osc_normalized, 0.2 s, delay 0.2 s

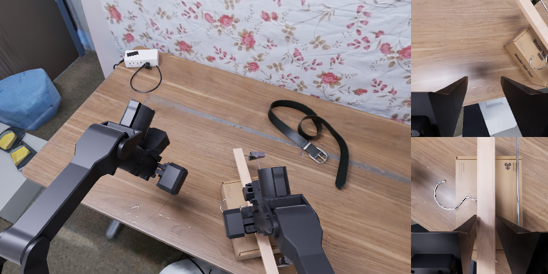R 399 -37 113, 31 19 -93, 51 -86 0, 23. L 395 217 173, 31 -23 -92, -17 -97 18, 50. Camera 143 13 783, 54 19 -82, 35 -94 1

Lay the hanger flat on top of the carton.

[-0.004, 0.000, -0.057, 0.000, 0.000, 0.000, 1.00, 0.000, 0.000, 0.000, 0.000, 0.000, 0.000, -0.17]
